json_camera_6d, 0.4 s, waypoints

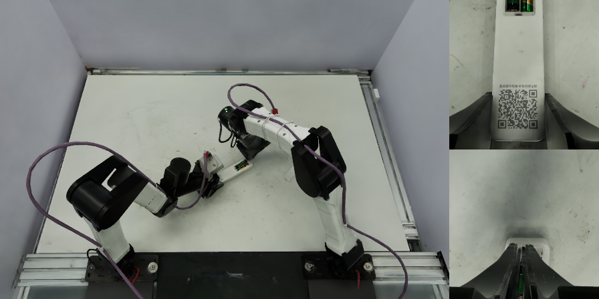R 90 21 1036, 35 29 89, 52 73 -44, 0. L -22 98 1018, 78 -21 59, 54 72 -44, 36. Camera 945, -1 -51 -86
{"right": {"position": [0.090, 0.021, 1.036], "rotation": [0.780, -0.616, -0.112, 0.517, 0.734, -0.440], "gripper": 0.000}, "left": {"position": [-0.022, 0.098, 1.018], "rotation": [0.334, -0.659, -0.674, 0.536, 0.721, -0.439], "gripper": 0.036}}

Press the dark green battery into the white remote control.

{"right": {"position": [0.081, 0.030, 1.036], "rotation": [0.780, -0.616, -0.113, 0.514, 0.733, -0.445], "gripper": 0.000}, "left": {"position": [-0.022, 0.098, 1.018], "rotation": [0.335, -0.658, -0.675, 0.535, 0.722, -0.439], "gripper": 0.000}}
